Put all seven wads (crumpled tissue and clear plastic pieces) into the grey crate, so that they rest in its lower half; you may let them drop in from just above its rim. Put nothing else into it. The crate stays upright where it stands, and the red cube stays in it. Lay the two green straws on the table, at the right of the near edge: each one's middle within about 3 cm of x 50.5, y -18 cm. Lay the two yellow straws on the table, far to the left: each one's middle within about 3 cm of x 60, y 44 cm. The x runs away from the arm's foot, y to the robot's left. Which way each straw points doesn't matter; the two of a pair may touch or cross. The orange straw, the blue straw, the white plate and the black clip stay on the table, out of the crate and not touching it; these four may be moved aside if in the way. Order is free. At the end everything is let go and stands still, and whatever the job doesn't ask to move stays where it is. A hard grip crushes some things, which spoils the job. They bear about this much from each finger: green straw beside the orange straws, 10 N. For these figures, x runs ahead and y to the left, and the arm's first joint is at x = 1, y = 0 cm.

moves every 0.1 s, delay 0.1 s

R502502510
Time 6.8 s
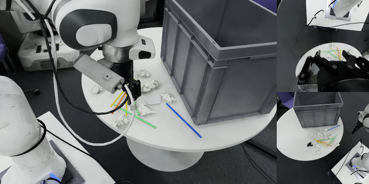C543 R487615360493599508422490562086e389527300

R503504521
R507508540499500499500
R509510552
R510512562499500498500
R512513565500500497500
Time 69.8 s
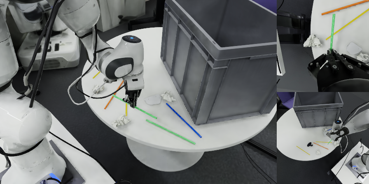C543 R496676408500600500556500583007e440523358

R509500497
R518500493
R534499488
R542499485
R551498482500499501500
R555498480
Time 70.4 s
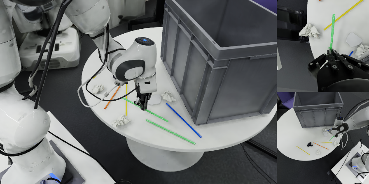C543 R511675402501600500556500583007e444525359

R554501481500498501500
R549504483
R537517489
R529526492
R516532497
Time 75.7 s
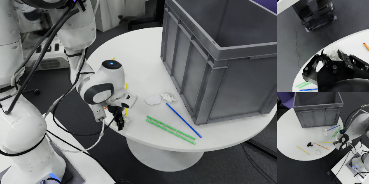C543 R478690392500600500462500592050e444525360

R498463499
R499471497
R500488497
R499497499
R499502500
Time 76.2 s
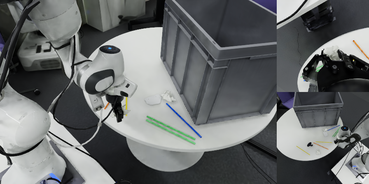C543 R478676391500600500461500592050e433518345

hold
R501490501
R501480501
R506460502
R510449502500499499490
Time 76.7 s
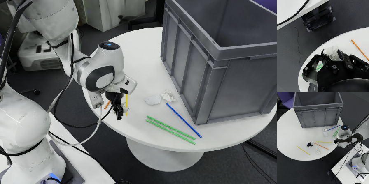C543 R478671392500600501461500592050e430517339

R518441505501496497490
R522441507501495496490
R527443509502494496490
R530443510502493495490
R533445511502493494490
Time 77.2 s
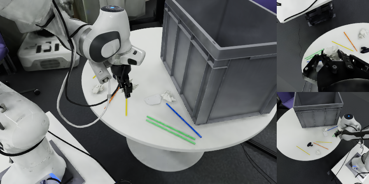C543 R490641397507600505454499589050e418516319

R534446511502493493490
R537449513502492493490
R538450513502492493490
R540451514502492493490
R542453516501491492490
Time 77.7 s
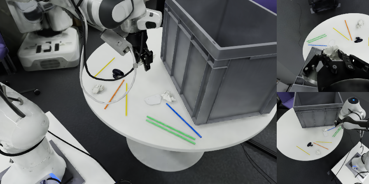C543 R507615404518598511443501582050e415516315

R544456517501491492490
R545457517501492492490
R547458517501492492490
R548459518501492492490
R550463519501493492490
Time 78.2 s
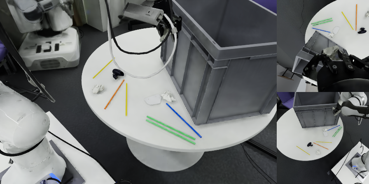C543 R533588414532593519430510570050e423515324

R552466520501493492490
R555471522501493493490
R558473522501494493490
R560481522500494493490
R561488522500495494490
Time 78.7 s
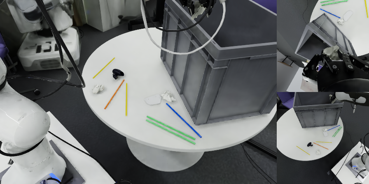C543 R562572425543587525424520561050e436518341

R559502520500496496490
R556510519500497497490
R542517515
R532518511
R518515505500500500522
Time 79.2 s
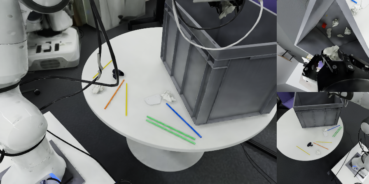C543 R589577434547584528422525557050e453529360

R512510503500500500522
R505503501500500500522
R502500500500500500516
R501499499500500500507
hold
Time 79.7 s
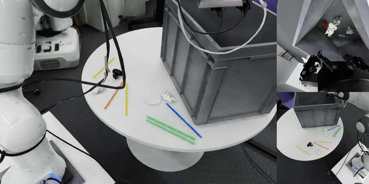C543 R593581436547584527422525558073e457533364

hold
hold
R491495498500500501514
R481491498500500501514
R462488497500500500511
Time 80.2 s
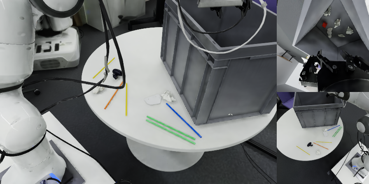C543 R591580436547584528422524557080e455531362

R450490497499499500500
R439499497497498501500
R436506497495497502500
R436516498494495503500
R436521500494494504500
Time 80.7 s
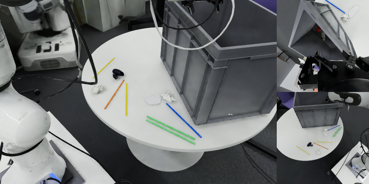C543 R563578436543587525418525552086e440520350

R441527499493494504460
R442530500493493504460
R444535501493492505460
R446537501493492506460
R450540501493492506460
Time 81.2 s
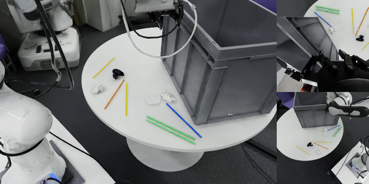C543 R531594437531593519410523537059e431516339

R451542502493491506468
R454546501493491506478
R456548502493491506488
R461551503494491506500
R464553504495491507500
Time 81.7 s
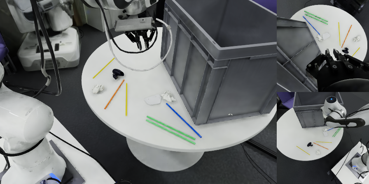C543 R506618438517598509403516518022e429516341

R468556504496492507500
R470557504496492506500
R474560503496492505500
R477561503497493505500
R485559503498495505500
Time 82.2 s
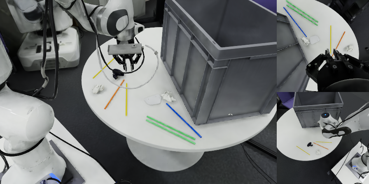C543 R489649439505600502400505501022e432520355

R489557503499496504500
R494547502499497502500
R496538501
R499524501
R500517501
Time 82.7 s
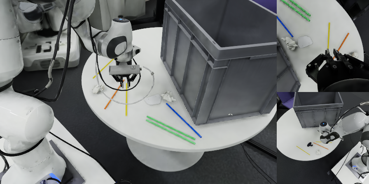C543 R484675440500600499400500496022e437528371

R501507501
hold
hold
hold
hold
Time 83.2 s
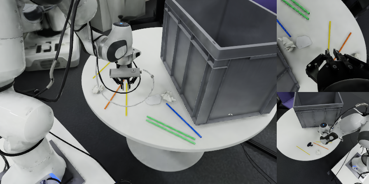C543 R485678440500600500400500496022e439531374

R500508499
R500517499
R501528501
R501532502
R501527503
R501521502
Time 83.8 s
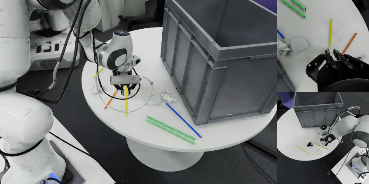C543 R484689440500600499400500496022e441535379

R501513502
R501510501
R501506502501501500483
R501504501501501500483
R501502501500500500486
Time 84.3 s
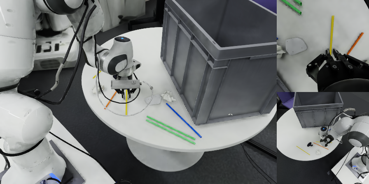C543 R485694440500600500400500496015e443539382

hold
R500494501
R500487501
R500470500
R500459498
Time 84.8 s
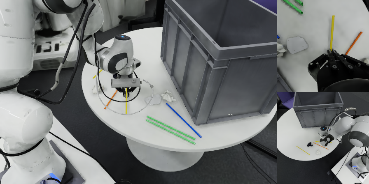C543 R485691441500600500400500496006e443537381

R499461497
R499471497
R500489498
R500498499
hold
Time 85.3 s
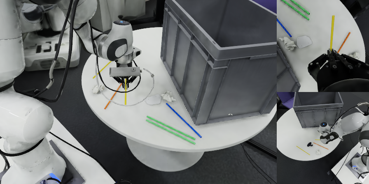C543 R485676440500600500400500496006e438529372

hold
hold
hold
R495500509500501500500
R489499519500502500500
R478499536500505500500
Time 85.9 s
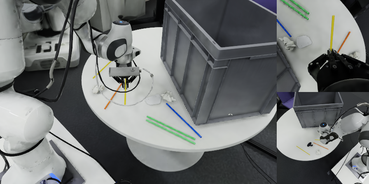C543 R484676441500600500400500497006e438529372

R472499545500507500500
R467499554499510500500
R467499556499512500500
R467498558499513500500
R466499558500513501500
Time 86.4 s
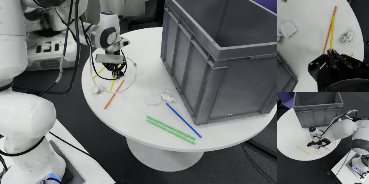C543 R467676469501600500401501515006e432537384

R466499558500513501500
R466498558499513501500
R467498556499512500500
R468498556499511500500
R473508548499508500500
